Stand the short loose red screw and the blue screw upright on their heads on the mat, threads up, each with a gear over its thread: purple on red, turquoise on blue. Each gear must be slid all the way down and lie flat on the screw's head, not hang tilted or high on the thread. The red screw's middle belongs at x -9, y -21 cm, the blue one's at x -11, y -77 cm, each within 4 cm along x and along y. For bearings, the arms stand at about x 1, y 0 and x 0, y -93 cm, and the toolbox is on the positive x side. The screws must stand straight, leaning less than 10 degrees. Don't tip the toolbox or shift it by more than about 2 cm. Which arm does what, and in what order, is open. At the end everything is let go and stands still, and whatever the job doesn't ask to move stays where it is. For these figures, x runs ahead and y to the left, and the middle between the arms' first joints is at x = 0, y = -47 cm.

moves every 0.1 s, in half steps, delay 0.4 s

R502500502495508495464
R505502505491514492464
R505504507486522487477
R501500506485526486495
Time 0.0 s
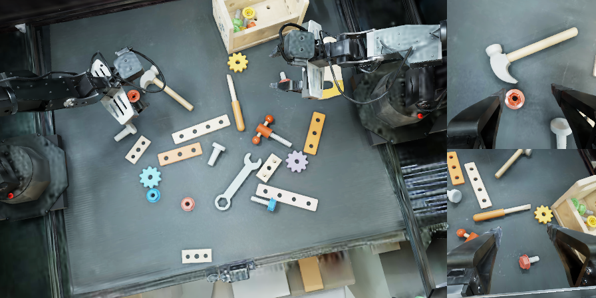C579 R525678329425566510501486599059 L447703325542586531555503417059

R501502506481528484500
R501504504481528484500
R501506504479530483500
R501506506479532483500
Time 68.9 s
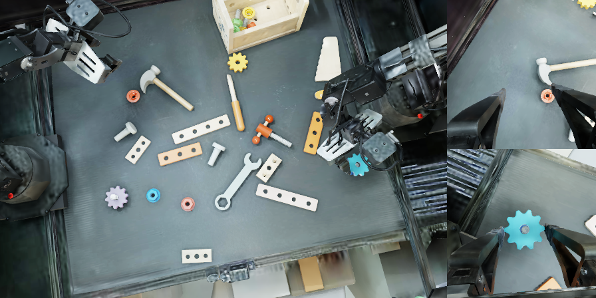C579 R578699279547572448422506437052 L435679341537582544573503432059

hold
hold
R500506500
R502510500
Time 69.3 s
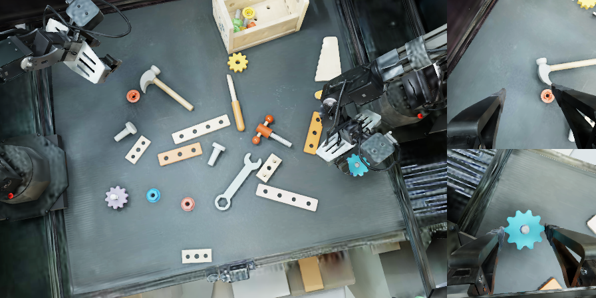C579 R578700279547571448422506437052 L435679341537582544573503432059

R500516500500500502490
R500522500499500504490
R500524500
R500526500499500504490
R500516500
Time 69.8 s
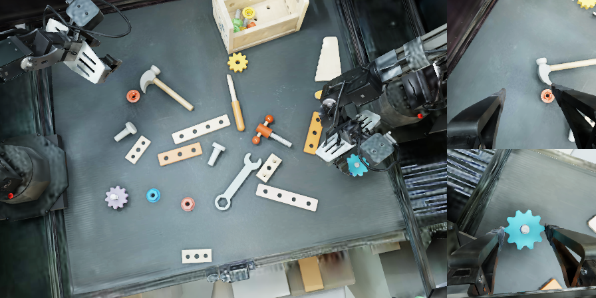C579 R578701279547572448422506437052 L435679341537582544573503432059

R500516500
R502516500500500502490
R500516500
R502516500499500504490
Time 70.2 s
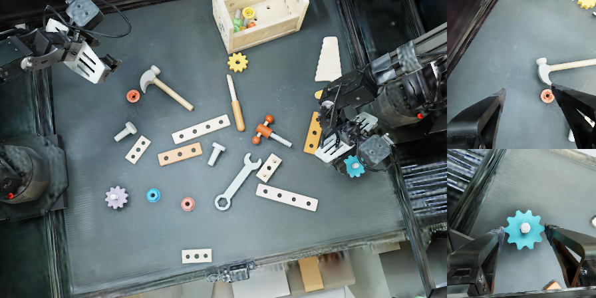C579 R578705279546572448422504437052 L435679341537582544573503432059

R502516500
R502516500
R502512500
R502506500
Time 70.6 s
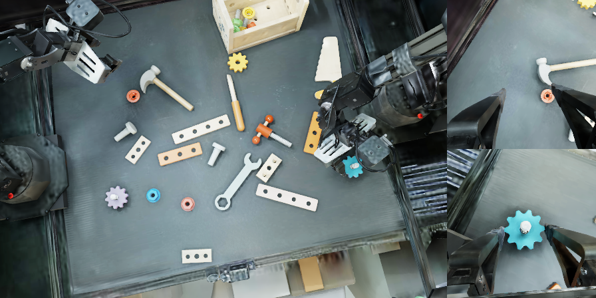C579 R578708279544573448422502437052 L435679341537582544573503432059

hold
hold
hold
R502500500500500500514
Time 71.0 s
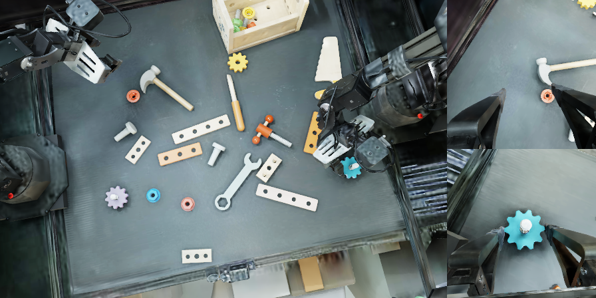C579 R578710279544573447422501437052 L435679341537582544573503432059

R502500500500500500507
R504500501500500500505
R500496500
R492478500
